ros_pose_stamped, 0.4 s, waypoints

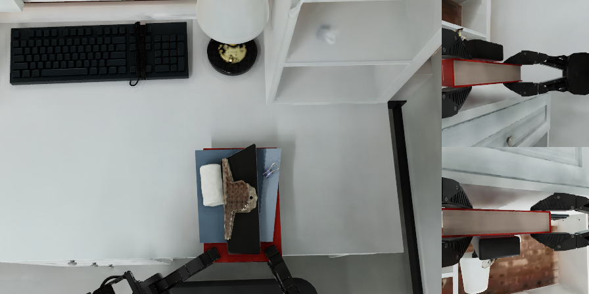R 206 -93 56, 90 44 -2, 2 0 100, 38. L 202 31 56, 49 -87 -1, -2 0 -100, 37. Camera 154 17 1198, 25 -1 -97, -2 -100 0
right_pose: {position: {x: 0.2056, y: -0.0931, z: 0.0556}, orientation: {x: 0.380, y: 0.604, z: 0.594, w: 0.370}}
right_gripper: {position: 0.0375}
left_pose: {position: {x: 0.2022, y: 0.0314, z: 0.0557}, orientation: {x: -0.187, y: 0.687, z: -0.680, w: 0.173}}
left_gripper: {position: 0.0374}

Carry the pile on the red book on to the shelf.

right_pose: {position: {x: 0.2896, y: -0.1875, z: 0.1382}, orientation: {x: 0.381, y: 0.594, z: 0.593, w: 0.387}}
right_gripper: {position: 0.0000}
left_pose: {position: {x: 0.2894, y: -0.0640, z: 0.1367}, orientation: {x: -0.170, y: 0.686, z: -0.686, w: 0.173}}
left_gripper: {position: 0.0000}
